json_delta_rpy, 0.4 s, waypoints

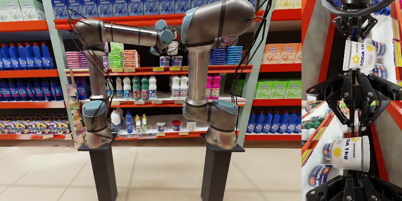R 547 -208 501, 79 57 -21, 20 9 98, 16. L 501 -99 504, 96 -23 -17, -19 -9 -98, 15. Camera -559 14 277, 97 4 -25, 4 -100 -2

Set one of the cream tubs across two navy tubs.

{"right": {"position": {"x": 31.6, "y": 3.9, "z": 2.6}, "rotation": {"roll": 0.0, "pitch": -0.4, "yaw": 0.5}, "grip": 0.17}, "left": {"position": {"x": 33.6, "y": -1.8, "z": 0.5}, "rotation": {"roll": -0.1, "pitch": 0.0, "yaw": -0.4}, "grip": 0.18}}
